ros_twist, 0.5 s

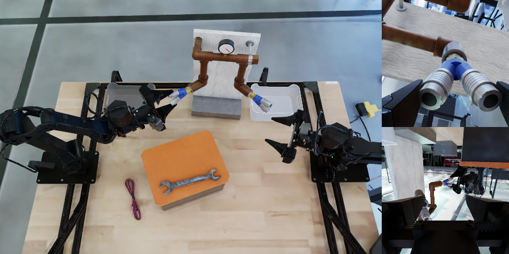R 73 -225 184, 36 93 -7, -93 36 -2, 80. L 168 106 234, 53 -85 1, -20 -14 -97, 58. Camera -316 40 1032, 43 0 -90, 0 -100 -1

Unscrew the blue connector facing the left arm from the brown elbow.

right_twist: {linear: {x: 0.000, y: 0.000, z: 0.000}, angular: {x: 0.00, y: 0.00, z: 0.00}}
right_gripper: {position: 0.080}
left_twist: {linear: {x: 0.000, y: 0.004, z: -0.001}, angular: {x: -1.28, y: 2.07, z: -0.03}}
left_gripper: {position: 0.017}
